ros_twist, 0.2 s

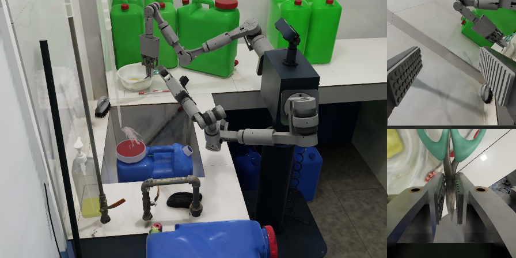R 553 -375 126, 4 1 -100, -78 62 -3, 11. L 488 124 373, 31 -95 9, -51 -25 -82, 58. Camera 533 1560 1096, -9 -82 -56, -99 11 0

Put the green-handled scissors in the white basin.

right_twist: {linear: {x: 0.068, y: -0.123, z: 0.102}, angular: {x: -0.03, y: -0.06, z: 0.69}}
right_gripper: {position: 0.000}
left_twist: {linear: {x: 0.000, y: 0.000, z: 0.000}, angular: {x: 0.00, y: 0.00, z: 0.00}}
left_gripper: {position: 0.060}
